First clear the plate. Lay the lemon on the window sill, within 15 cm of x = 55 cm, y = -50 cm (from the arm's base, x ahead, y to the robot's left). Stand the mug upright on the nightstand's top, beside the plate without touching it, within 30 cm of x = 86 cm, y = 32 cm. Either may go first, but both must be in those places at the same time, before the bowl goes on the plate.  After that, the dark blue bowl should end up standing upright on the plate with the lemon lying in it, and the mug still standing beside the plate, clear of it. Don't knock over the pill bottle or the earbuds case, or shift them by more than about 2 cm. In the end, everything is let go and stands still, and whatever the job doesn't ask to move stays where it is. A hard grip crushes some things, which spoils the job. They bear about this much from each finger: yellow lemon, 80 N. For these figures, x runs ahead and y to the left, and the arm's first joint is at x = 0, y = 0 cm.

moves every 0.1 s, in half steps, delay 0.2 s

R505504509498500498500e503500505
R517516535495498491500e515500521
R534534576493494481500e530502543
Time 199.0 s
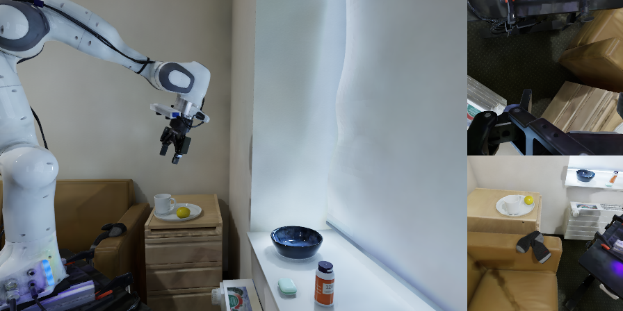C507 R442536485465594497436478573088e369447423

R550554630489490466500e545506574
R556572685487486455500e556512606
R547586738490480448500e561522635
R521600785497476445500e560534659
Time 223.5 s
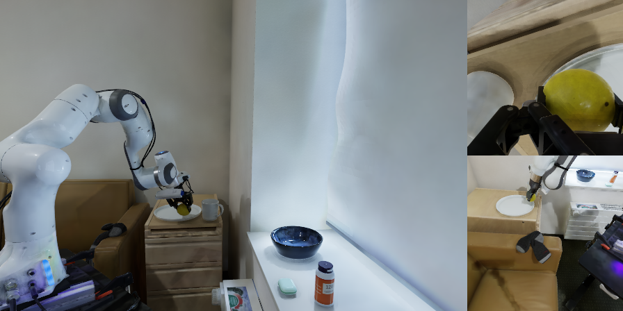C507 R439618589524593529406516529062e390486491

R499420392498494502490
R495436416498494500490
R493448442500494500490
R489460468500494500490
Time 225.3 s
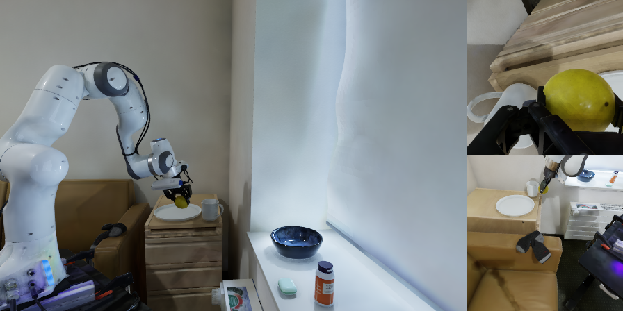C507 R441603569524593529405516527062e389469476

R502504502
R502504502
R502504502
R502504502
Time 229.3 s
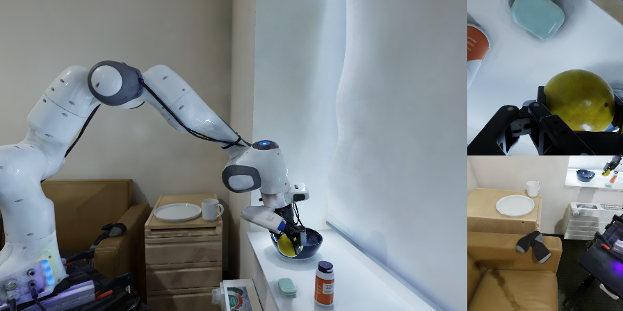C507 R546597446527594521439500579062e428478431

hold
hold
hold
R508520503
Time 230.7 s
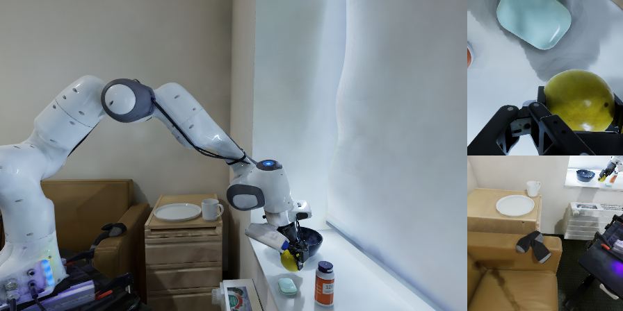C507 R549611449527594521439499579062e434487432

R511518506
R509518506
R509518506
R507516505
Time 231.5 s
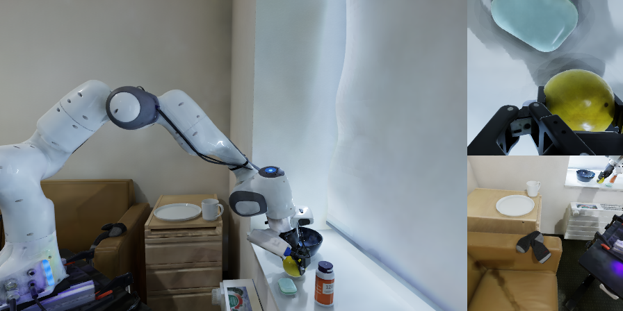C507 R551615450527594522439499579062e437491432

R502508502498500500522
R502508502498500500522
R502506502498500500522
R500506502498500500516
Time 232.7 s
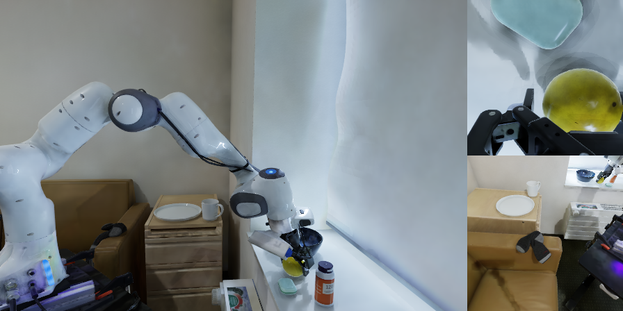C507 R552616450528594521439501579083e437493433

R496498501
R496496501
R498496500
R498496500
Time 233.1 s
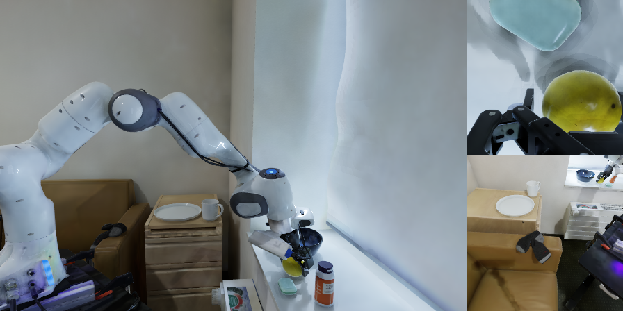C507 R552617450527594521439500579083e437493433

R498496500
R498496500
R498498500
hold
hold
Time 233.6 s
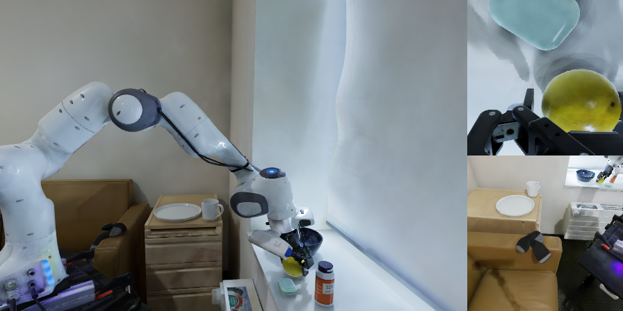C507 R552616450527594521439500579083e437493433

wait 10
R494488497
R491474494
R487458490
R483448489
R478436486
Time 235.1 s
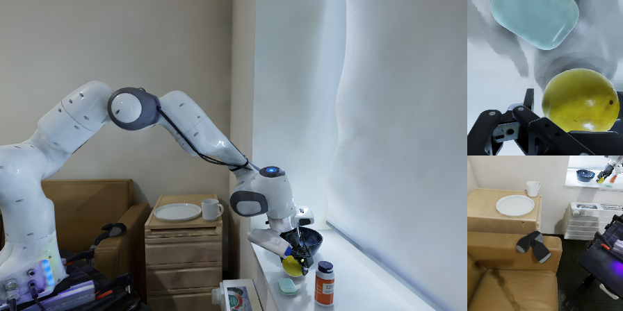C507 R552615450527594520439500579083e436491433

R474426484
R478410488504508513464
R483398493506516523464
R515410510507522532467
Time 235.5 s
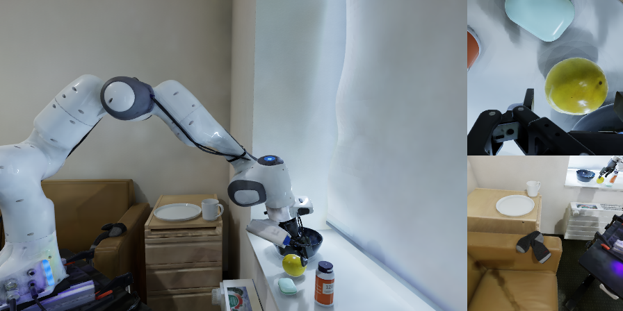C507 R550606448526594520440500580082e433485433

R548430530506524535477
R574458544506524535487
R591486549507524533500
R583514536503516521500
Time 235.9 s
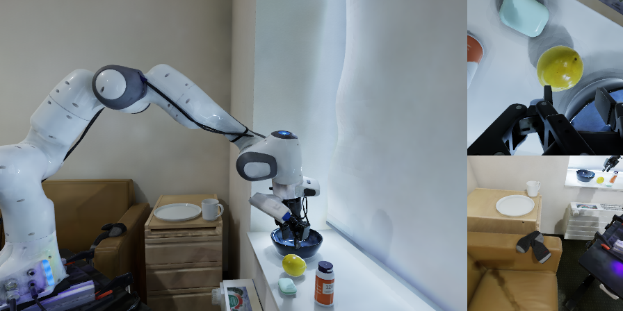C507 R548591449512597522450487585049e431482433

R584526530503514517500
R578526529502512514500
R576518528504510513500
R570512521504508503500
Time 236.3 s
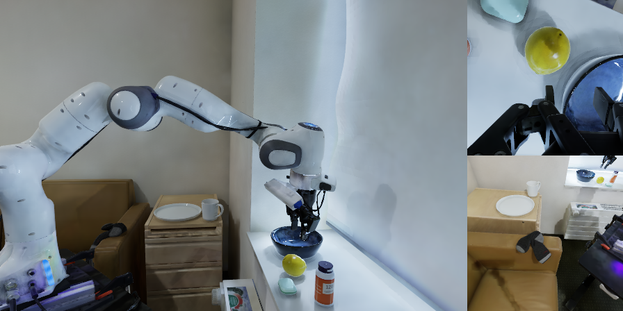C507 R555588454499597523462478590047e438495434

R573496514506506491500
R573470510507504483500e523642481
R548470506506502487500e515604484
R531488509506498491500e510586485
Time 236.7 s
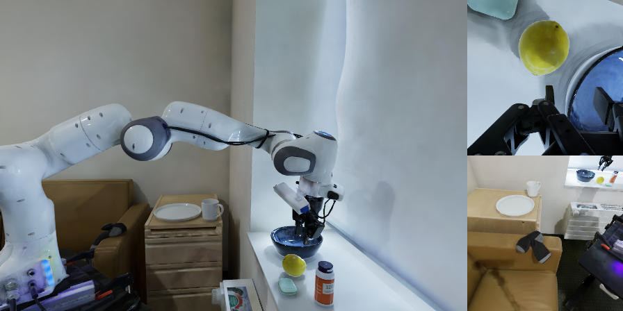C507 R559592457493597523468476592047e444513434

R523504524504492490500e508576487
R518514537504486490500
R512524540501484492500
R507530530503484494500
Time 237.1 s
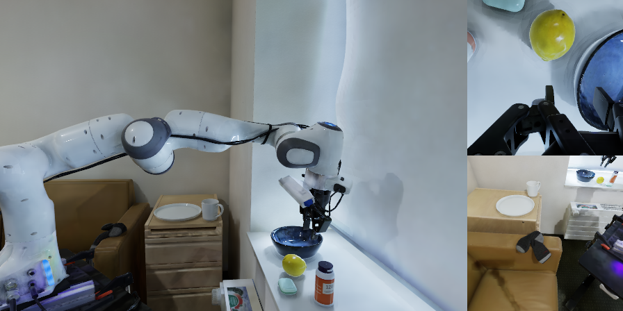C507 R563586453497597524474476593047e445519434

R505528517505488497500
R504524513507488497500
R504520511509490497500
R507514509507492497500
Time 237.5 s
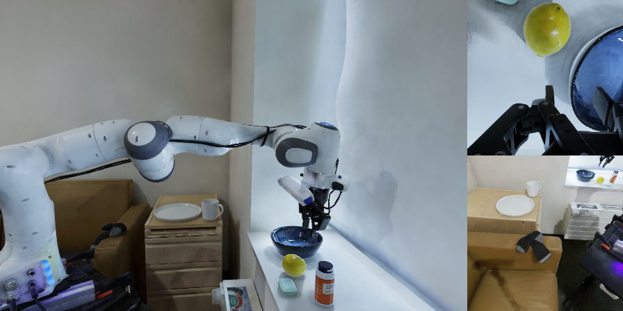C507 R563587456497597522471478593047e445522435

R507504507505494497500
R507494509503494496500
R504488511
R502490511
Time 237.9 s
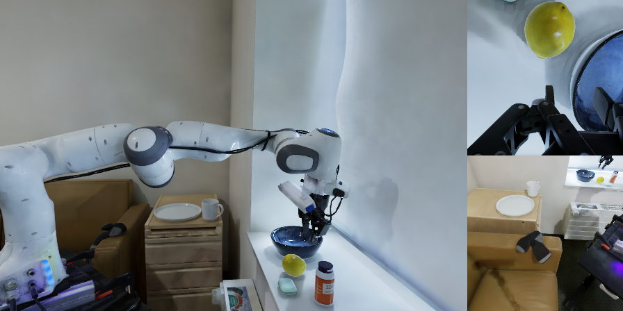C507 R563591456497597525468476591047e445526433

R501494506
hold
hold
hold
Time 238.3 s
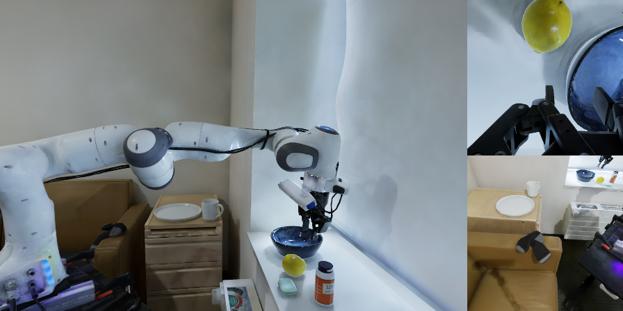C507 R564589458498597525465476591047e445526432

hold
hold
hold
hold
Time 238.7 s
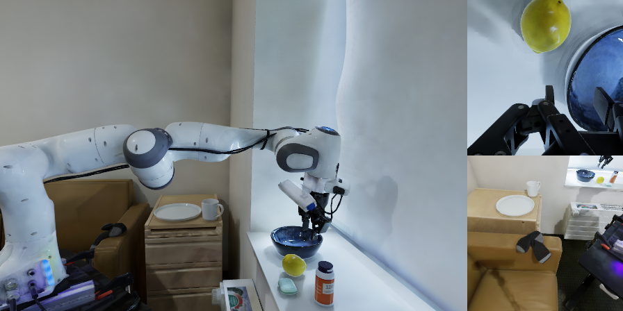C507 R564589458498597526466475591047e446527432

R505518505501504496500
R512530512503504492500
R512532514504504490500
R517546523508506485500e482422584
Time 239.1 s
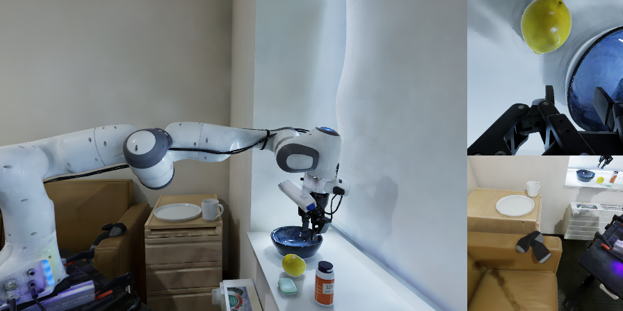C507 R564590457498597526466475591047e445526432

R515554531511508482500e477412596
R505556533513508484500
R497554534514508486500
R494550527511506492500
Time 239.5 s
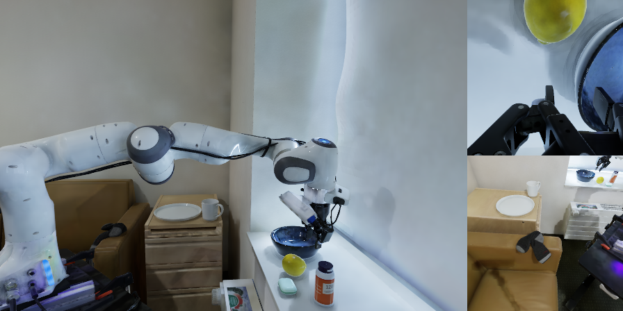C507 R568599460506596528466476591047e445524438

R496548524509504495500
R501538518507502495500
R508532515505502495500
R511522510503502494500
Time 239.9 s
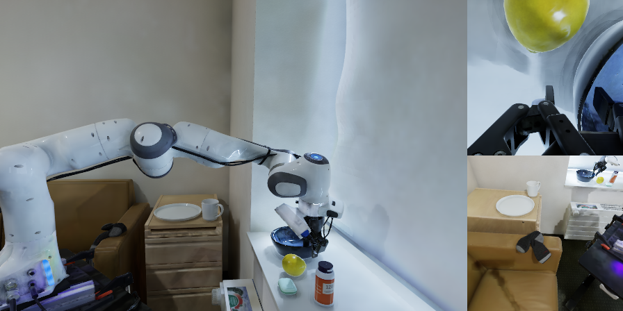C507 R567608464509595531467474590047e443522444

R511512508503502494500
R513504506503502494500
R513498506503502494500
R513498506503502494460
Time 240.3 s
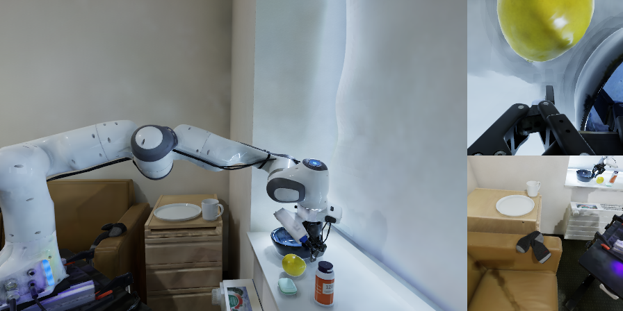C507 R566612465508595531467473590047e443523445

R513498506503502494460
R512500504503502494460
R508500501501500496465
R504502499500500498475
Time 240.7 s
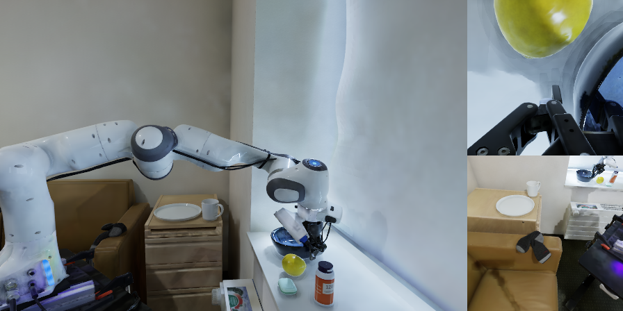C507 R567611466510594533467472590029e443524445

R501502496498500500486
R501502494498500500490
R501502494498500500490
R501502494498500500490
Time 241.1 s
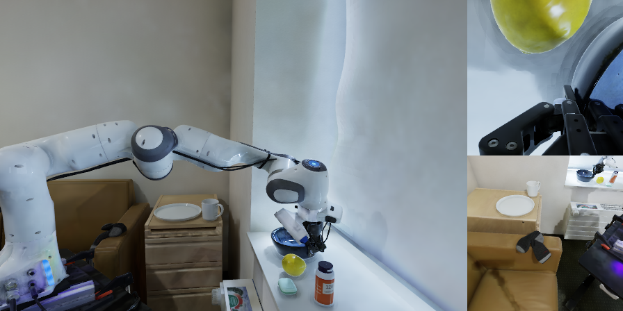C507 R568611467511594533467472590010e443524445

R501502494
R501502494
R499502496
R499502496
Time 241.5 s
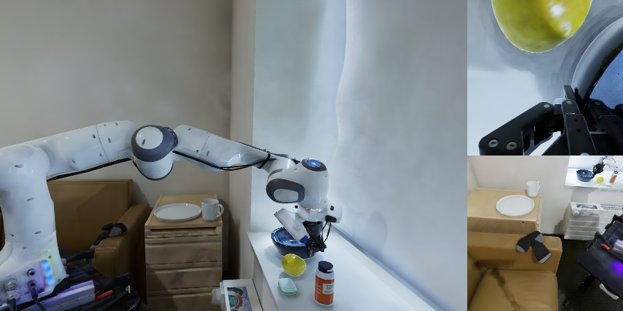C507 R568611467511594533467472590010e443524445

R490482496
R483460495
R448436498
R413412502
R389400513506502503490
R372396526509502506490
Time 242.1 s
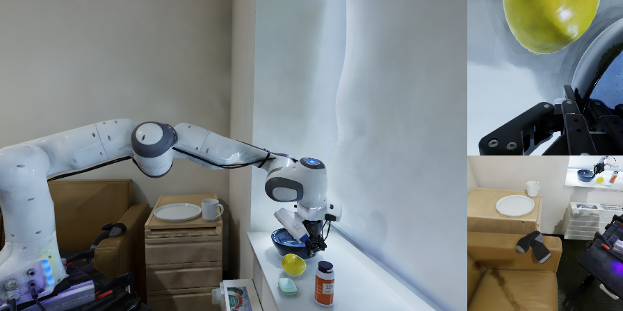C507 R568610464513595530466476591010e442519448

R389416533513500506490
R385426534513500506490
R410446530513500506490
R405442527512500504490
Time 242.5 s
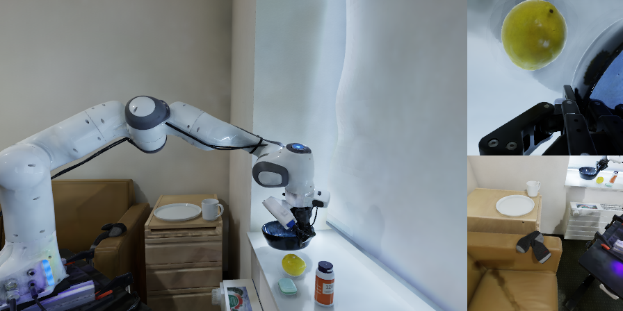C507 R558600463513595528467478592010e435502456

R398434528512498504490
R388424531510498502490
R403430535512498502490
R397428536512498504490e424386484
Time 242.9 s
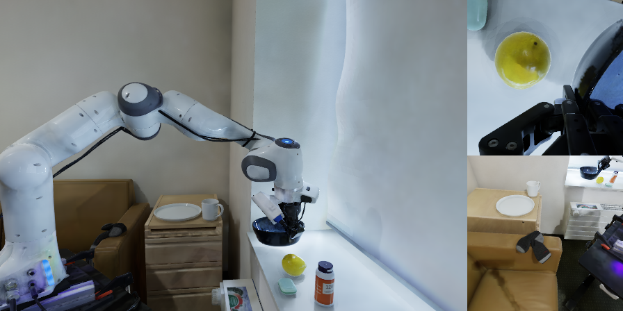C507 R549596462512595528468477592010e429492459

R391428535510496504490e419386477
R382424532510496504490
R399432537510494504490
R392430540510494504490
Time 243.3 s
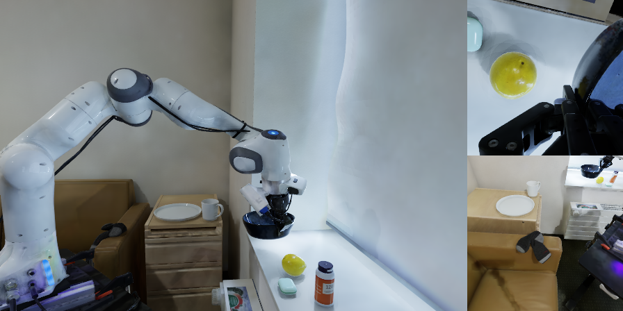C507 R539591463513595528469477592010e422482460

R389428537510494504490
R381424534508494503490
R399434535510496504490
R395432536510496504490
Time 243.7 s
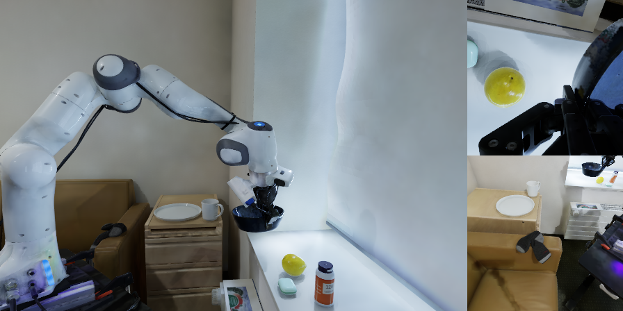C507 R530585463513595528468477592010e414473459

R393432536510498504490
R391430535510498504490
R399434538510498504490
R407438540512498504490
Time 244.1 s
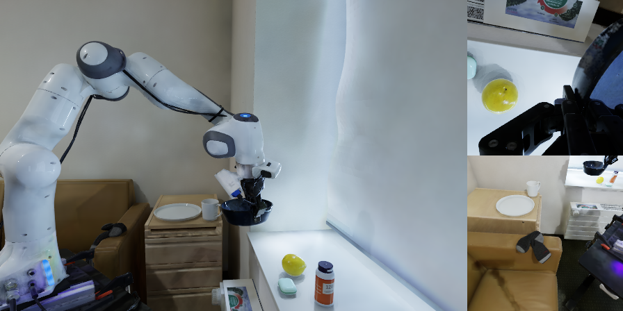C507 R520579463513595528468477592010e405464455

R417444537512498504490
R426450535510498504490
R434454534510498504490
R442456535510496504490
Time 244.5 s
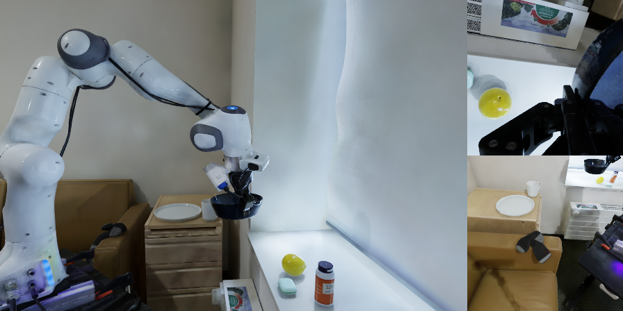C507 R511574464513595529468477592010e397458450

R448458536510496502490
R452458537508496501490
R452460537508498501490
R452460537508498501490
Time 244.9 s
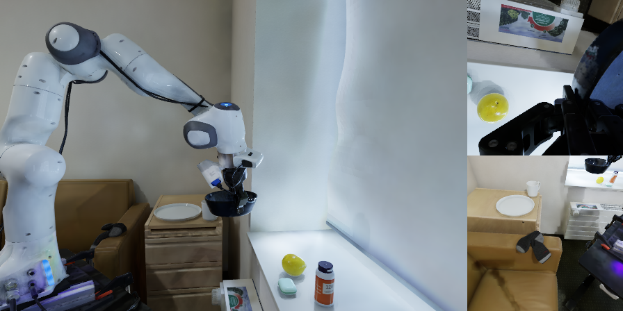C507 R507572464512595529468476592010e394455445

R458462536510498502490
R464464535510496502490
R468468533510496502490
R472470534508496501490
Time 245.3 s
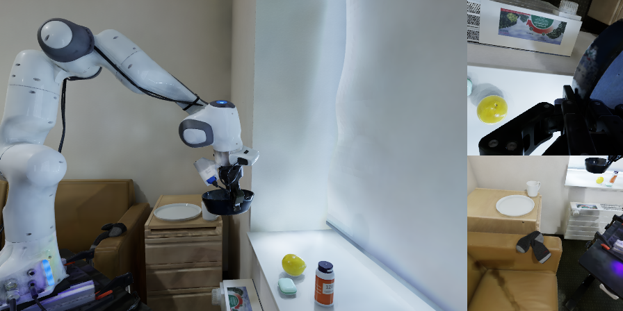C507 R504571464513595529468476592010e391453443

R474470534508496501490
R474470534508496501490
R479470533508498501490
R484474524508498501490
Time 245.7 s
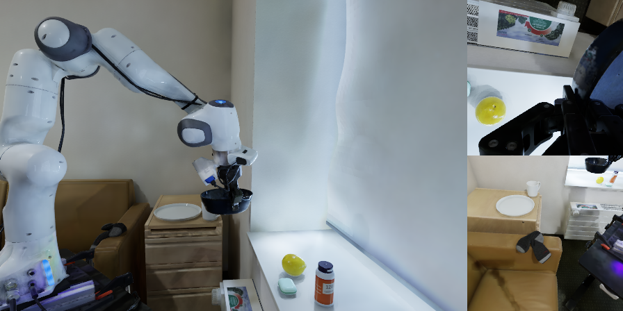C507 R503570465512595529468476592010e390453441

R492478515506500501490
R497486506
R500494502
hold
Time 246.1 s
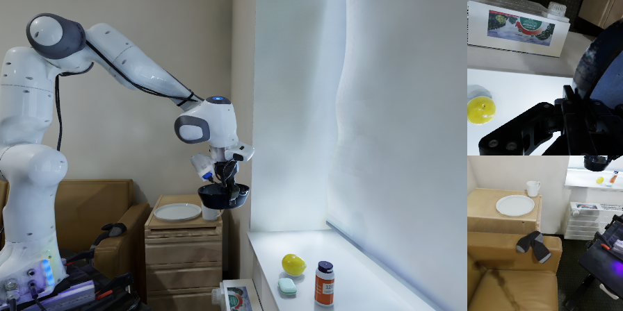C507 R500567468512594532467473591010e388451438

R502506500
R502506500
R502506498
R505504497
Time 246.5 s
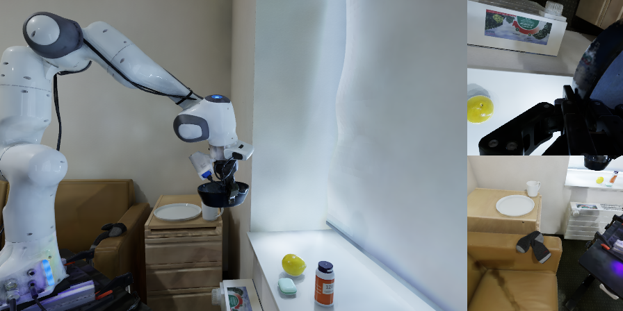C507 R500566469512594533467472590010e387451437

R505504495
R507504495
R507504497
R506502499
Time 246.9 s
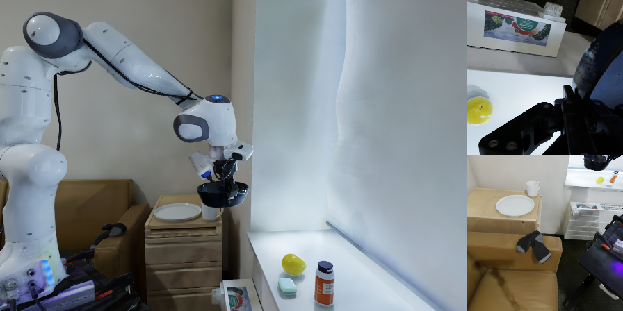C507 R500566469511594533467472590010e387451437

R506500501
R506498501
R504498501
hold
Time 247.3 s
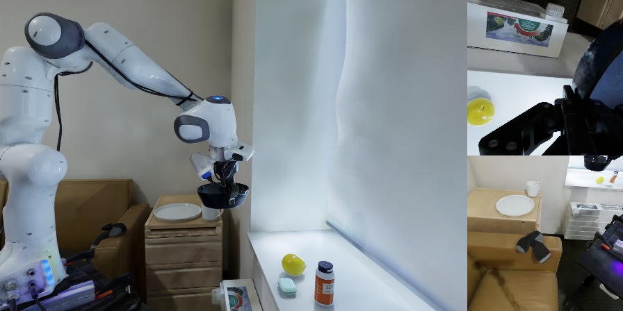C507 R500567468511594532468473591010e388451437

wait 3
R499500504e498500500
R498500510e500500502
R499502522496502499490e501502508
R498504536494504501490e502502514
R497508554490506500490e502504523
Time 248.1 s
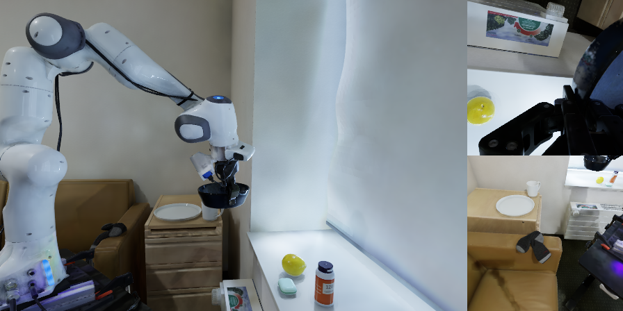C507 R500567469511594532467473591010e388451438

R497512568486506500490e505508531
R497516581484508499490e506510539
R498518591482510497490e505512543
R496520601483512495490e506514550
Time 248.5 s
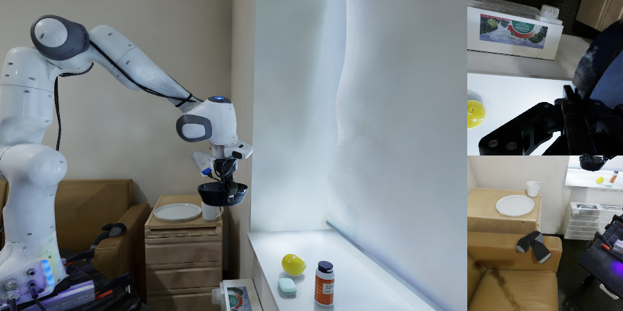C507 R499567476509595529470475592010e388452440

R492522612481514493490e504514551
R484526623483514491490e503516555
R478528636485514490490e501518557
R469530645488512488490e501520559
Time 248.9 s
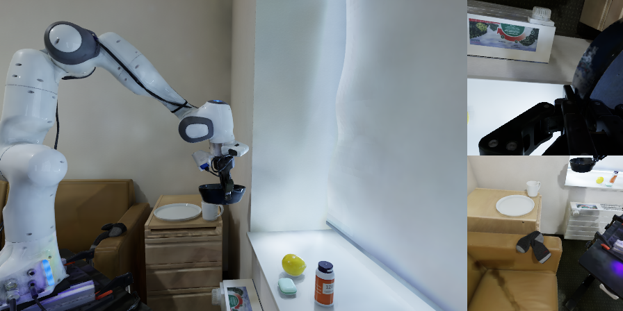C507 R496570492510597520475483595010e389454447

R461530654490512486490e498522561
R450532658492512485490e496524560
R439534664497512483490e494524560
R429534667501512484490e493526560
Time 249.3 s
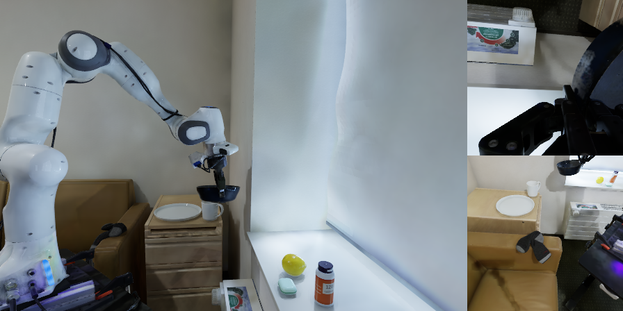C507 R490574514514598513480490598010e389456454

R417536667504510485490e493526560
R407536665508510487490e491528557
R399536662510510489490e489528555
R390536657514508490490e490528553
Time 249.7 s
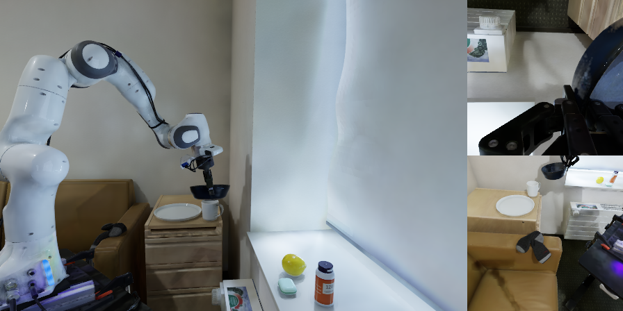C507 R477579539519597511486492599010e388459462

R385534650515508492490e488528549
R380532641517506495490e487526546
R378530630517506497490e487526543
R382526619519504497490e488524539
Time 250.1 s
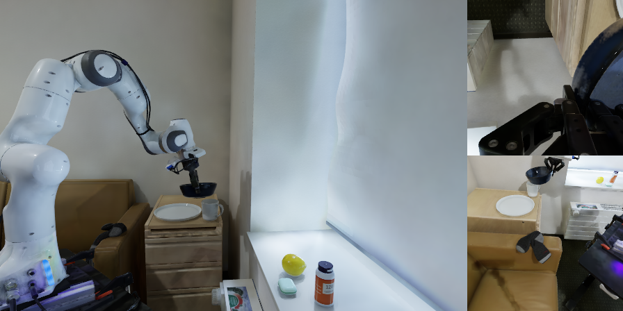C507 R458584561522596515491487599010e386463469

R386524607518504499490e488522535
R394522592518502501490e487520530
R404518580516502501490e487518528
R419514566514500500490e490516523
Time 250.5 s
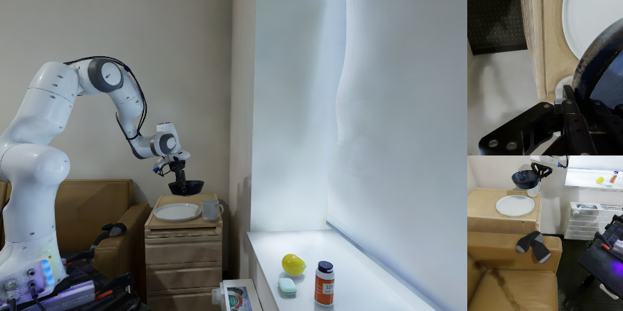C507 R440588578522595521495480598010e385466474

R435512552512500500490e491512519
R453508539510498500490e494510515
R472506526508498499490e494506511
R483504520507496497490
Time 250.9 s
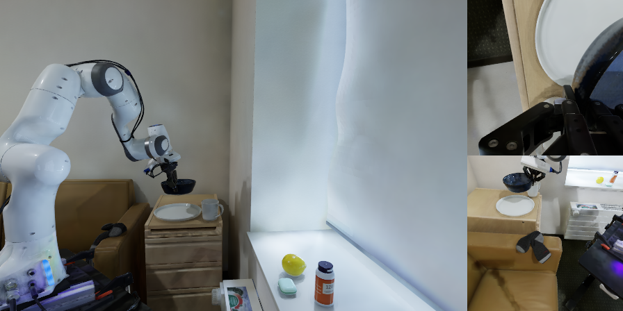C507 R429590586521595524497476597010e384468477

R487504516507496497490
R488504514507496497490
R488504514507496497490
R488504514507496497490
R488504510505496497490
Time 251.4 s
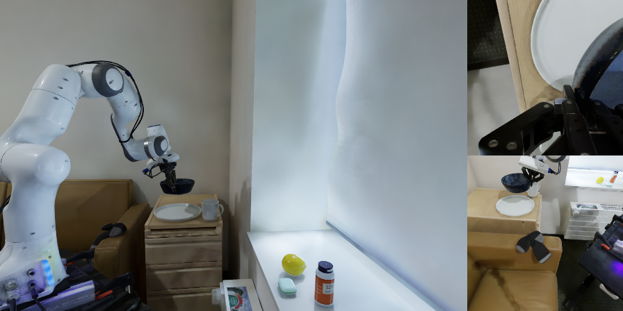C507 R427590587521595525498475597010e384468477

R493504505
hold
R503500494
R503498494
